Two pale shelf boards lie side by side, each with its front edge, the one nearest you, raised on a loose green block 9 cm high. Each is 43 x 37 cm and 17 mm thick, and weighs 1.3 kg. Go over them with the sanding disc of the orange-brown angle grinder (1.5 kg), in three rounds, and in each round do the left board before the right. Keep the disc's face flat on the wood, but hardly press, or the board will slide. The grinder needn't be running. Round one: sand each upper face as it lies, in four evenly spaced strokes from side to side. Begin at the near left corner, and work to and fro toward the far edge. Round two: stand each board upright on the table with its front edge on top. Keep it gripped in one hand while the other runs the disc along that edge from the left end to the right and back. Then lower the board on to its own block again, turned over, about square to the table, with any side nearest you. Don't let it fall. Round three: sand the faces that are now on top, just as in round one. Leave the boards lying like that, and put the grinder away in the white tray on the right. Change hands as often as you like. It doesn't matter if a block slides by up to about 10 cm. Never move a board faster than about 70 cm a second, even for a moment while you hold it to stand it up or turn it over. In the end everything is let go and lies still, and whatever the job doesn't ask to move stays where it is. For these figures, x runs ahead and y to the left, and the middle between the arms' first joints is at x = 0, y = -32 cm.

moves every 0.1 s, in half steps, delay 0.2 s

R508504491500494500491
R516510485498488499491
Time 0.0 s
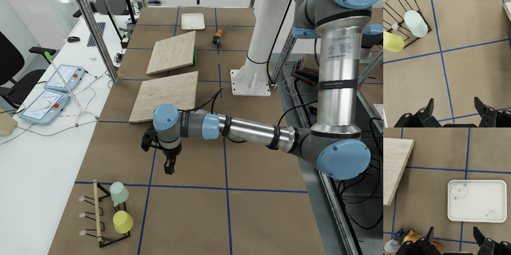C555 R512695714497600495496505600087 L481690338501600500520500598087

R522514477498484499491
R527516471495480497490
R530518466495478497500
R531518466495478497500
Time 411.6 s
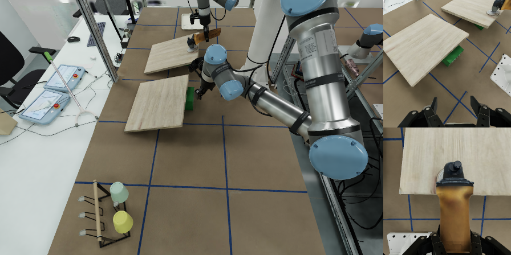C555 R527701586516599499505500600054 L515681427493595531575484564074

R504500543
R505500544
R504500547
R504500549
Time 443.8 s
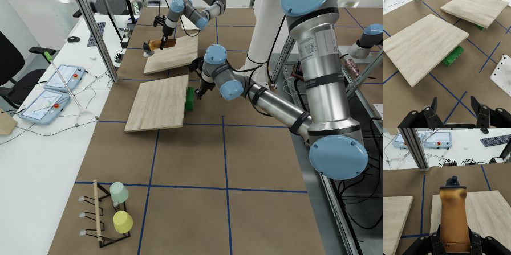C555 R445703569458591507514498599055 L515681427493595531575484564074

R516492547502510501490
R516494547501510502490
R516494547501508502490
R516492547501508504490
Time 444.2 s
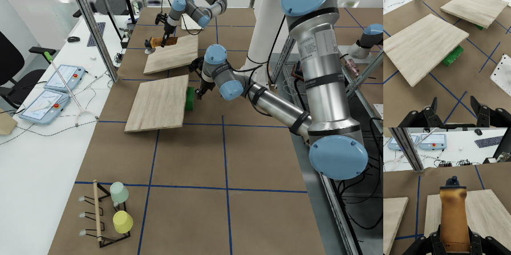C555 R448702575458590510518497598055 L515681427493595531575484564074

R515492550503508503490
R514492546503508503490
R512494547503508503490
R512494547503508503490
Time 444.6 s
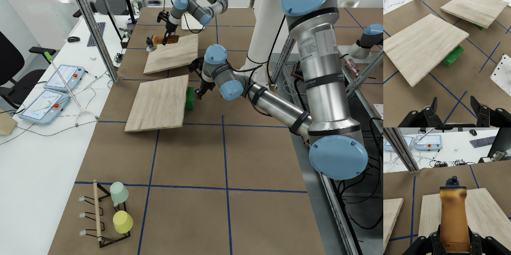C555 R450702580457590512521497598055 L515681427493595531575484564074

R512496547501508504490
R512496548501510504490
R512496548501510504490
R513496550501510504490
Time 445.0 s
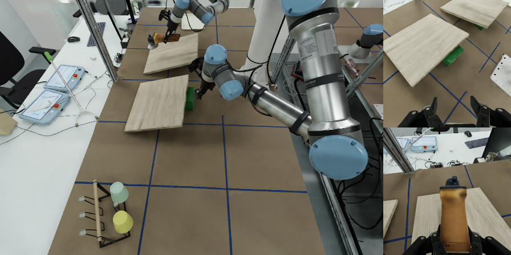C555 R451701585456589514524496597055 L515681427493595531575484564074

R513496550503508503490
R512496547502508501490
R512496547502508501490
R510496547502508501490
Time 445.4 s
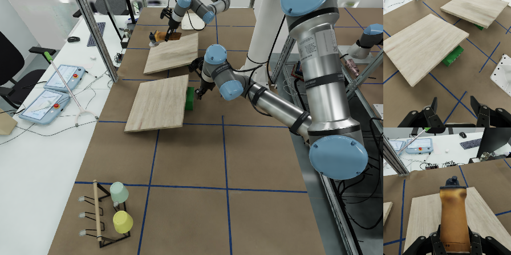C555 R453701591456588516528496596055 L515681427493595531575484564074

R511496549501508504490
R511498549501508504490
R511498551501508504490
R513498550503508503490
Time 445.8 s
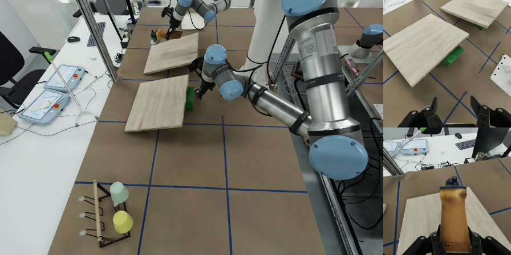C555 R455701596456588518531496595055 L515681427493595531575484564074

R513498550503508503490
R511498545503508503490
R509498545503508503490
R510498547501508502490
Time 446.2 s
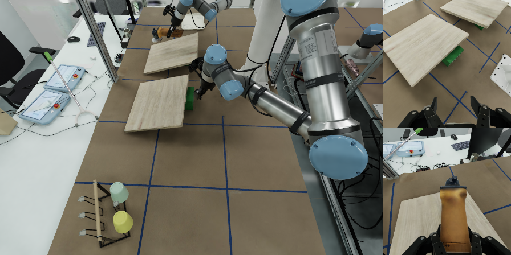C555 R457701602455587521534495594055 L515681427493595531575484564074

R511498549501508502490
R511498551501508502490
R513498550501508504490
R513498550503508503490
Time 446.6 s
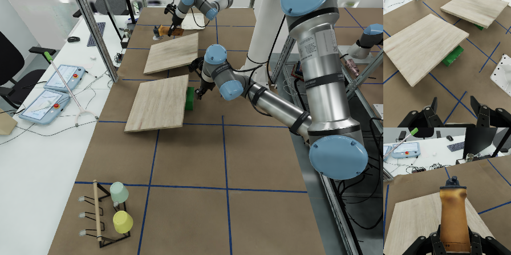C555 R458701607455586522537495593055 L515681427493595531575484564074

R513498550503508503490
R511498545503508503490
R510498547503508503490
R510498547501508504490
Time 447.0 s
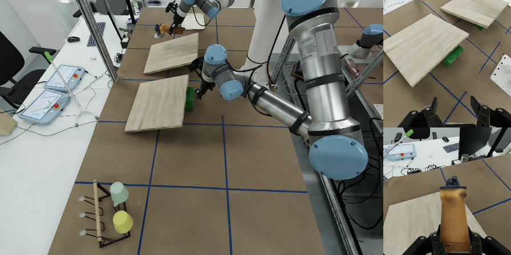C555 R460701613455586525540495592055 L515681427493595531575484564074

R511498549501508504490
R512498548501508504490
R512498548501508504490
R512498548503508503490
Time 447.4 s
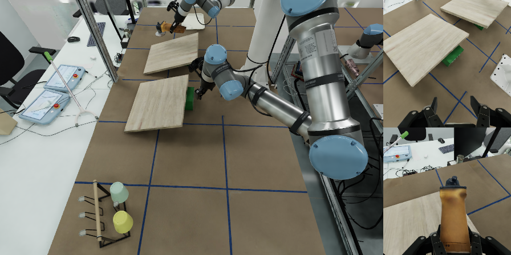C555 R462701618454585527543495590055 L515681427493595531575484564074

R513498550503508503490
R510498547502508501490
R510498547502508501490
R510498547501508502490
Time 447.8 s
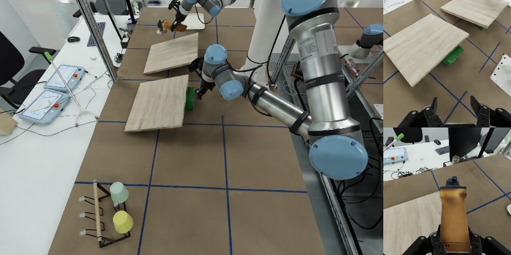C555 R463701624454584529545494589055 L515681427493595531575484564074

R512498548501508504490
R513498550501508504490
R513498550501508504490
R513498550503508503490
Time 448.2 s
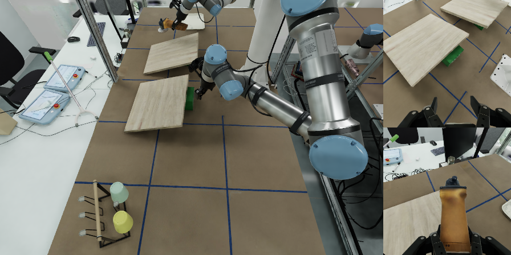C555 R465701629455584531548494587055 L515681427493595531575484564074

R513498550503510503490
R509498545503508503490
R509498545503508503490
R512498547501508502490
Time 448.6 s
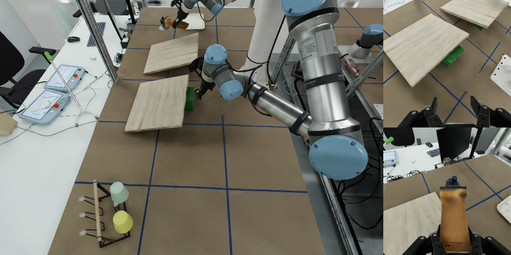C555 R467700635455583533551494586055 L515681427493595531575484564074

R512498548501508502490
R512498548501508504490
R513498550501508504490
R513498550503508503490
